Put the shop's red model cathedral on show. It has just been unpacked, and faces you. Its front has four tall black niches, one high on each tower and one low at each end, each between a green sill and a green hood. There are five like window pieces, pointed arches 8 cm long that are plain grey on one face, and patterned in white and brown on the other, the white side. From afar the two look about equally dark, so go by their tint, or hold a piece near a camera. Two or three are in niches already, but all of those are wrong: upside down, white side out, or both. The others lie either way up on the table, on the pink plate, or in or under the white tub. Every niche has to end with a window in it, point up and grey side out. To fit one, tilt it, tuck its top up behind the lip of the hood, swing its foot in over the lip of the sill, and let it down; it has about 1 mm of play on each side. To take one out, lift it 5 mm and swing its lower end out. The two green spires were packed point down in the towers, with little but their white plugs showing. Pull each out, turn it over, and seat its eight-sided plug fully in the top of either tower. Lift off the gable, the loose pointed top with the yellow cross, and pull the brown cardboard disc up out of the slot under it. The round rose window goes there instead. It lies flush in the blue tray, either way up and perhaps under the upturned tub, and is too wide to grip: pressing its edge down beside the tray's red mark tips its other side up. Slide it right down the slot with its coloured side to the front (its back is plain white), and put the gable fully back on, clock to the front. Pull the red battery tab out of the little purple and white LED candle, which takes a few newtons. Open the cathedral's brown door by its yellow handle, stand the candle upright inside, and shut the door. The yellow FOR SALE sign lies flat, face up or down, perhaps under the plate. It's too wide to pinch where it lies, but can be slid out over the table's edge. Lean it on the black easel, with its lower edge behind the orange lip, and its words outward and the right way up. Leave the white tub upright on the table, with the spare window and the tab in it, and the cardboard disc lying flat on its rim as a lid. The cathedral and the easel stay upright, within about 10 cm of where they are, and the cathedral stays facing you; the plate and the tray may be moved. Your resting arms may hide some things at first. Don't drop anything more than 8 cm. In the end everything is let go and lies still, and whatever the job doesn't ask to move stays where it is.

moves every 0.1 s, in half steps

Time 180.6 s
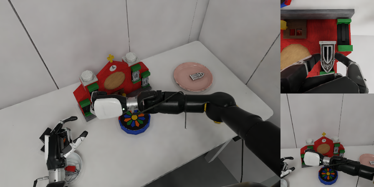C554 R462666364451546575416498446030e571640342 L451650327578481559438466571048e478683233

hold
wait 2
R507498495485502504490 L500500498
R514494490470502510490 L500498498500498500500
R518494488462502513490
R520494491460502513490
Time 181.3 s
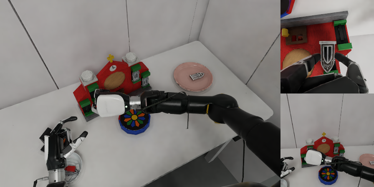C554 R464665363450556566415484450030e574643342 L451650327578481560438466571048e478683232

R520496489460502511490
R520494487462502511490
R520494487462502513490
R520494487462502513490
R520494487462502513490
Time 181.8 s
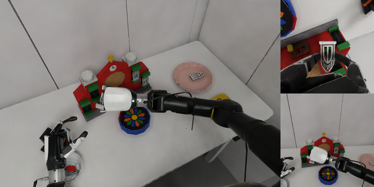C554 R468664360446568549416463460030e578647340 L451650327578481560438466570048e479683232

R520494487460502513490e525512495
R520494487460502513490e525510497
R520492491464502513490
R520494489464502513490
R520494489462502515490
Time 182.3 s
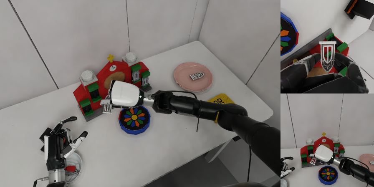C554 R472663357439575524421442479030e584651338 L451650327578481560437466570048e479683232

R520494487462500515490
R520494487462500515490
R520492487462500515490
R520492487462500515490e523514491
R520492485462500515490e523512491
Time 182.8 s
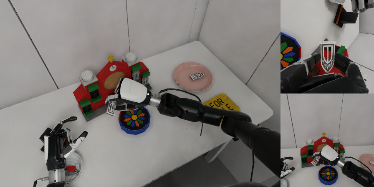C554 R477661354430571500429430502030e588657335 L451650327578481560437466570048e479683232

R520492487466500513490
R520496487464500513490
R522494489462502515490
R522492489461502517490
R520492487461500517490
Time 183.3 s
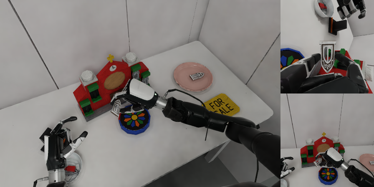C554 R481660352423562482436427523030e592661331 L451650327578481560437466570048e479683232

R520494487461500517490e519518482
R520494485463500517490e519516482
R520494487466500515490
R522498489464500515490
R521496491461500517490
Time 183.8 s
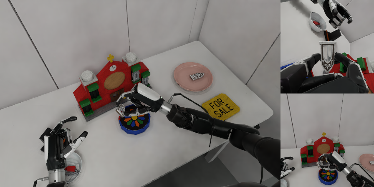C554 R486659349416541464446432549030e597665326 L451650327578481560437466570048e479683232

R523494491461500517490
R522494489463498517490
R520494487463498517490
R518494488467500516490 L527506510500508498500
R516494490471500516490 L555510522500516498500
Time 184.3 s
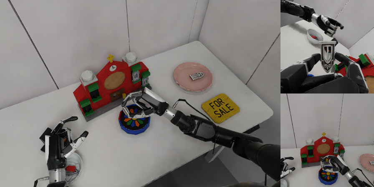C554 R491658347413519455453443568030e599670319 L453651328579481559439467572048e479683233

R513494492474500514490 L571512528501520496500
R515494492474498514490 L577512529501520496500
R515492492474498514490 L577510529501520496500
R515492494476500513490 L571508526501520496500
R515492492476500515490 L571508526500520498500
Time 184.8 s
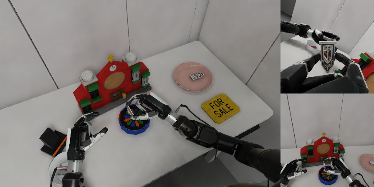C554 R494657346412500453458455578030e601674314 L469654334586479547449469580048e484684236

R515492492474498514490 L573506526502518498500
R513496494476498513490 L571506524502518498500
R513494494478500513490e494522459 L564500521501516496500
R513492496480500513490e492522456 L554496518500514498500
R512492498480500513490 L546492515500510498500
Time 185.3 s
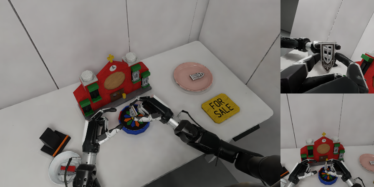C554 R497656344413485452460465584030e601677308 L482655338590478537457469585048e487684240

R510496499482502510490 L538494514500510498500
R506496499487502506490 L529496510500508498500
R504496499493500505490 L523494507
R502496502 L521494507
R501494504e488508484 L521494507
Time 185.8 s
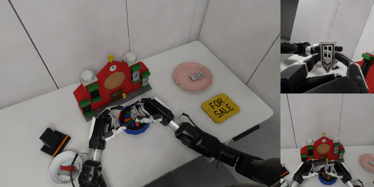C554 R498656344414478453460470587030e601678304 L488655341592478533461470587048e489684242

R501494504e486510482 L520494505
R501496504 L520492505
L518494505
L514496504
L508496501
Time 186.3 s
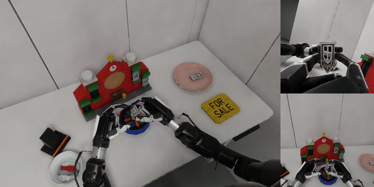C554 R498656344415476454461470587030e600679303 L491653341592478532462470587048e491684243

hold
hold
hold
hold
L512496504500496500500
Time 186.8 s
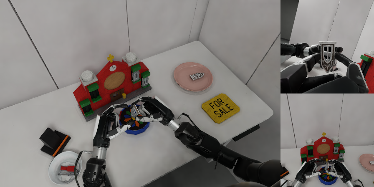C554 R498655344415476454462470587030e599679302 L492653342592478533461470587048e492684243

L517494506500492500500
L522492505502494498500
L516494502
L512496504500496500500
L512494504e499502492
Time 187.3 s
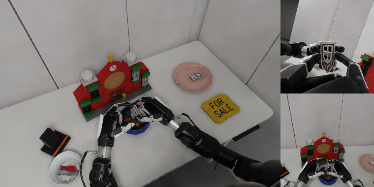C554 R498655344415476454461470587030e599680302 L495652343590478538457470585048e496684243

L516492504500496500500e499502492
L518494503500496500500
L510498501
L504500499500498500467
L502500498500500500467e493500495
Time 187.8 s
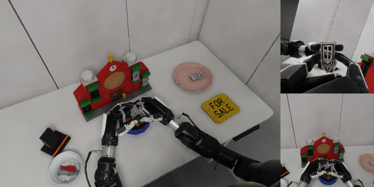C554 R498655344415476454461470587030e599680302 L498651344589478540455470584033e497684242

L500500500500500500486e490500497
L500500500500500500493
L500500500500500500493
L500498500500500500493
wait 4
R500500502500500500529 L500500500500502500485
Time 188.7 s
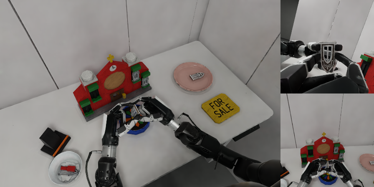C554 R498655344414476454462470587031e600679302 L498651344589478540454470584031e497684242

R502500502500502500529
R517504510500502500517
R528506516500500500505
R534508519
R534508519e514502488 Le485500494
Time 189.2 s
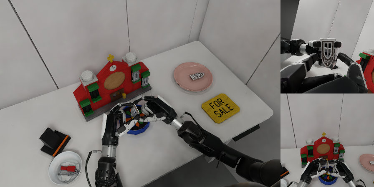C554 R502657346414477454461470587045e602679302 L498651344589477540455470584031e496684242

R526508514e506506485 Le483500492
R522506513
R517506510
R517502508
R517502508
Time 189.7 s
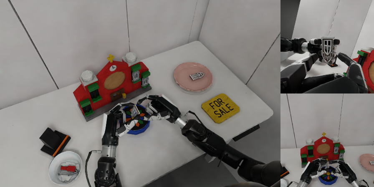C554 R506658348414477454461471587045e603680301 L498651344589478539455470584031e494684241

R519502511e500504486
R513502506e496506485
R509500507 Le491500495
Le491500495
hold
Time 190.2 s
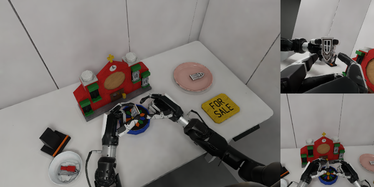C554 R508658350414476454462470587045e604680300 L498651344589478540455470584031e493684241

hold
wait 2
R517510523504502488500 L494506499501498510490
R534518545509502479500 L490512501501496522490
R546518559512504475500 L486514502502496529490
R551514566514506476500 L483514504502498529490
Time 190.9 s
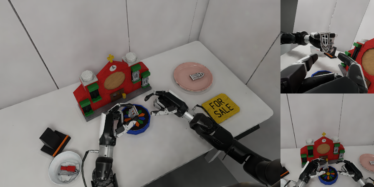C554 R514662357412488455460472587045e609677304 L496653344591490541458464583031e489684240

R550518564512506473500e535476535 L483516504502498529490
R546516559512506475500e530476531 L486516502502498527490
R548512559510506475500 L486516502502498529490
R550514560510506473500 L486516502500498530490
R546512557512504475500 L484514502500498526490
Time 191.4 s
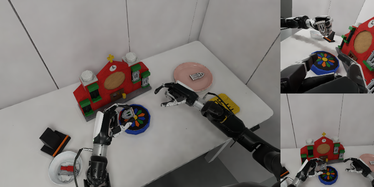C554 R523667368410508458457474587045e616672311 L493657345590509543465455582031e482683240

R548510557512504475500 L484514502502500527490
R550510560510506473500 L483516504504500531490
R547508555510506475500 L483516504502498527490
R547508555510504475500 L484514502502498527490
R549510555508504473500 L484516502502498529490
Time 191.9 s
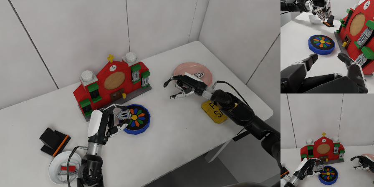C554 R534670380412530463455477586045e623664318 L489660345585527545475446580031e476681240

R547508553508506475500 L484514502502500527490
R547506553508506475500 L484512502502500527490e458484496
R549510553508504473500 L481516503502500531490e454482496
R545508551508504475500 L482516501502500529490
R549506555508506475500 L480516501504500529490
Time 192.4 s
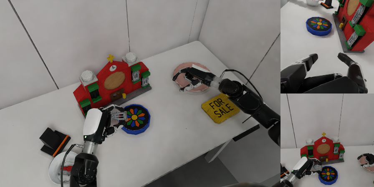C554 R546674394420551469455482587045e627655325 L485664346575547546490440579031e467678240

R549508555508506473500 L482516501504500529490
R545506551507506477500 L484516502503500525490
R545504551507506477500 L482516501502500527490e452476495
R549506553506506473500 L479518503504500531490e444470494
R542504548505506477500 L480518501502500529490
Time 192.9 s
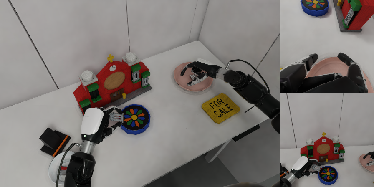C554 R557678405431569476456487589045e629648331 L482667346563561548504436577031e459673239

R543500551508508475500 L475518503502500529490
R547504551508508471500 L475518503503502533490
R537502542505506477500 L482514501503502525490e456468498
R538500544506506475500 L479514503502502527490e450462499
R544504547506506469500 L471522502503502539490
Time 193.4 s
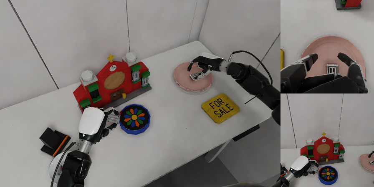C554 R567680415448583483459493591045e627642336 L477672347547573549521437575031e451668239

R546504549507508463500 L465524505504502543490
R542502546509506463500 L465522505505500539490
R520502533507502465500 L469522504503502539490e455456506
R505508521505502466500 L471524502503506539490e451448507
R491522509503500480500 L463524505504506545490
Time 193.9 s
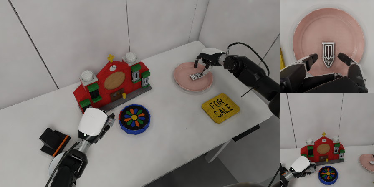C554 R575684423474596490463500593045e623636341 L471678347521583551543445572031e442660240

R480538497503498494500 L458520508504502543490
R484530496 L463518507505504539490
R495520493 L469520506505506539490e470458512
R498504498 L469522506505506539490e468454514
L465520505504506543490
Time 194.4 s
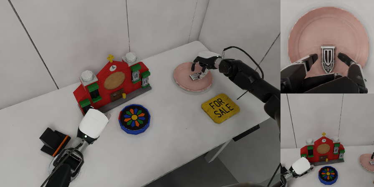C554 R573688423475596489463501593045e621638341 L463683349494584554563461567031e437653242

R498496502e494508497 L465514507504506541490
R498496502e494508497 L469512508505508539490
R494498499 L473514508505508539490
R496502497 L473514508505508539490
L477510507505508537490e488472516
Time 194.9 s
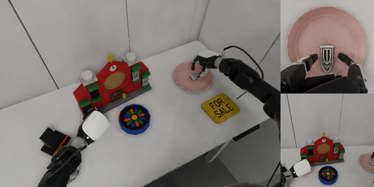C554 R573688423476597491462499593045e621639341 L457687350471576559577482561031e434648245

L479508507507508537490e488470516
L482502510506510541490
L486500510507512539490
L490496517505506523490
L489498519503502508490
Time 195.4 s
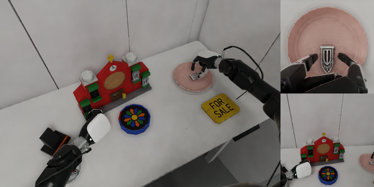C554 R573688423476597490462500592046e620639341 L453688352457563564583501555031e433643248

L489498519
L495500518
L499500518
L499502518
L502500514
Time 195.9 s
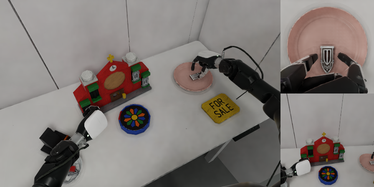C554 R573688423476597490462500592046e620639341 L450688356455562565583501556031e434643251

L505502507
L506502503
L506502501
L506502501
L506502501
L506502501
L504502501
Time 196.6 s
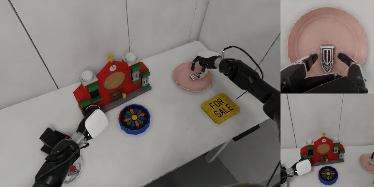C554 R573688423476597490462500592046e620639341 L451688356456562565583501555031e434643252

hold
hold
hold
L495502507
L492502515498500500490
L487502520
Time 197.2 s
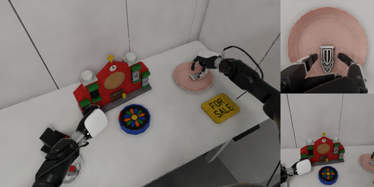C554 R573688423476597490462500592046e620639341 L450689357456562565583502555031e434643253

L486498524
L487486518502500502490
L488476510505498505490
L491474505509500505490
L492480503511500506490
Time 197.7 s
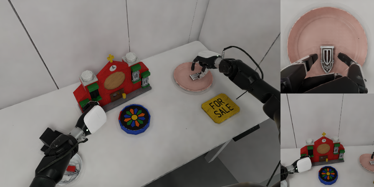C554 R573688423476597490462500592046e620639341 L449686361455559567584503554031e436642256

L485490508520498513490
L484498514530498518490
L488510512534498519490
L490512515534498517490
L495518509519498509490
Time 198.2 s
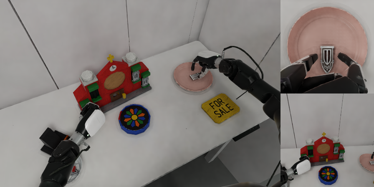C554 R573688423476597490462500592046e620639341 L445685364448533578584503555031e439648256

L498524502
L498516500500498498517e517526494
L496510499498498498517e515526492
L495504493495496493523
L502502484493498493515
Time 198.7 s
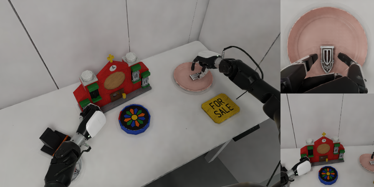C554 R573688423476597490462500592046e620639341 L446687364448534579584502554043e442652256

L519500497495498495509
L525496512498498498500
L509498505
L491496493e502510488
L493496475e495514467
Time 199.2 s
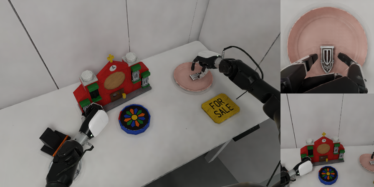C554 R573688423476597490462500592046e620639341 L448686364448535578584502555046e442653255

L505498466
L513502463
L509506467
L504504472
L501504476
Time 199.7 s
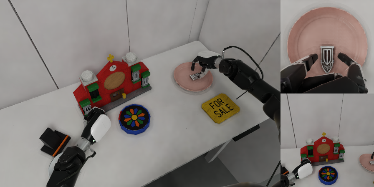C554 R573688423476597490462500592046e620639341 L452685358449536578584500555046e441655248

L501504478
L501504480e501514476
L501504480e503514476
L501504482
L500502488
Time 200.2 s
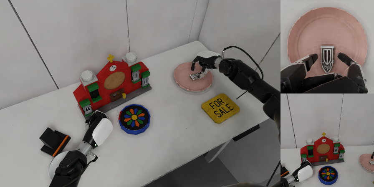C554 R573688423476597490462500592046e620639341 L454686355449536578584501554046e441657244

L495502493
L490500497
L490500497
L492500497
L492500497
L494500497
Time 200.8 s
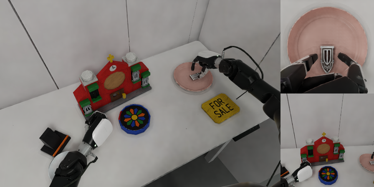C554 R573688423476597490462500592046e620639341 L454686354449536578584501555046e441657244

hold
hold
hold
hold
R498512498
R494520497
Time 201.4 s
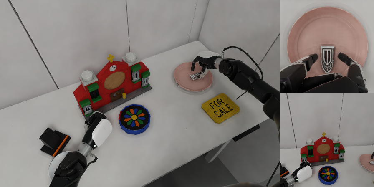C554 R573689423476597490462500592046e620639341 L453686354449536578584501555046e441657244

R495520495
R495518495
R494516497498500502500
R494518497
R494514497
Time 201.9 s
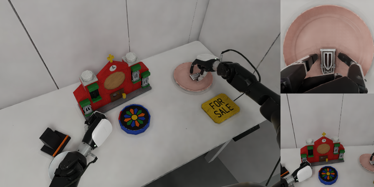C554 R572693422475596489462501593046e619641340 L453686354448536578584501555046e441657244

R496510499500500500487
R498510500500500500487
R500512500500500500494
R500510500
R500508500500500500484
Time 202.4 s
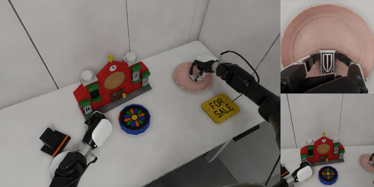C554 R571694422475596489462501593035e618642340 L453686354448536578584501555046e441657244

R500504500500500500484
R498504498500500498494
R498502498500500498494
R498502498500498500494
R500504498500500500504
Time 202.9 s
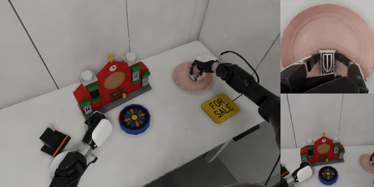C554 R571694422475596489462500593031e618642340 L453686354448536578584501555046e441657243

hold
hold
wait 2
R502474500 L509494495500496486500
R502446502 L520488489498494469500
R499442496506498517500 L529486484497496461500
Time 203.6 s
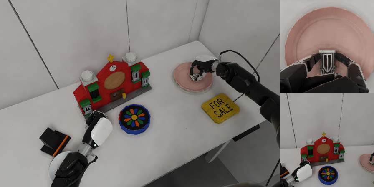C554 R571691421474596488462501592031e620642339 L455684353452543576582491557046e441658242

R497450492511500536500 L529488482498498459500
R496470471508500542500 L527488484498496459500
R495486451502498541500 L528488486498496459500
R487482438498496540500 L530490486497498461500
R481474435497494538500 L528490488499500462500
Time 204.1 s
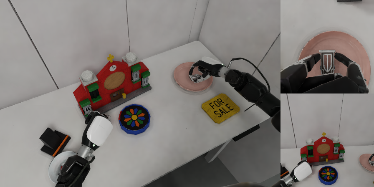C554 R566685411444582489463487592031e629647331 L460681350466559573572466560046e443661238

R490478458499496524500 L521494493500500474500
R486476460497494522500 L521494493499500476500
R476468452494492527500 L525492493500500472500
R472468454496492526500 L521492493502500474500
R472470454495492523500 L521492493502500472500
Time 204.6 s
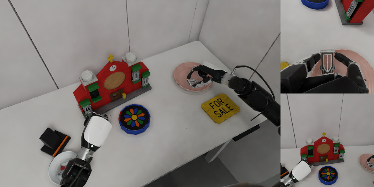C554 R561680400430569482461484591031e634652324 L463680348479566572562452562046e445664235

R465466449492490527500 L521492493500500470500
R466466453494490525500 L521490493502500474500
R462468454495488523500 L523490493502500472500
R456466451490486525500 L523490493501500468500
R456466455493486523500 L521490493502502472500
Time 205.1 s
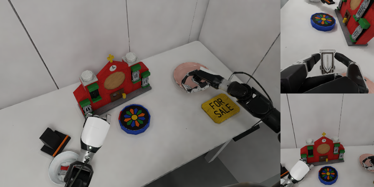C554 R552674389420551470456483588031e634656320 L466678346494569572549439563046e448667233

R453466459493484523500 L519490493502500474500
R447466458493484523500 L519488493502500470500
R449468460493486521500 L519490495502500472500
R445468458493484523500 L519492493500500474500
R443468458491482523500 L519488493500500472500
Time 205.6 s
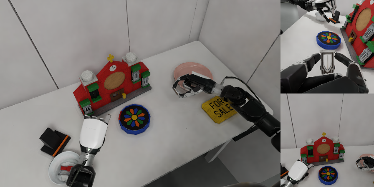C554 R541669378417534456449483584031e629661318 L469675344509568572533429562047e451670231

R443470460491484523500 L519488493502500472500
R443470462491486523500e456528496 L519492493500500472500
R439472457490484525500 L520490491500502470500
R443472460491486523500 L520490491500502472500
R445470462491488523500 L517490492500500472500
